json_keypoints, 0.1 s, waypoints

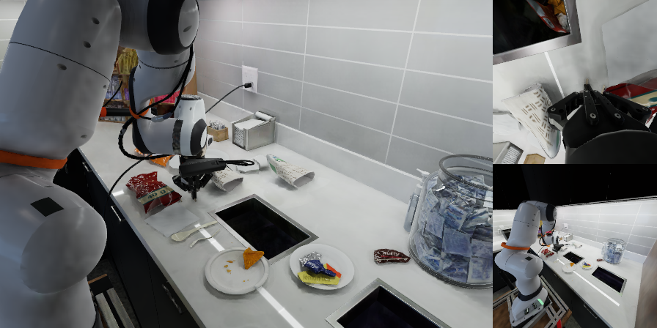R 413 434 15, 3 14 -99, -98 19 0, 4. Camera 57 -417 574, 50 75 -44, 83 -55 0
{"arm": {"points": [409.8, 417.3, 133.6, 424.9, 431.5, 14.8, 401.4, 436.0, 14.7]}}

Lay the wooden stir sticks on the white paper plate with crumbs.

{"arm": {"points": [404.0, 402.6, 161.8, 417.4, 416.7, 43.0, 397.6, 420.6, 42.9]}}
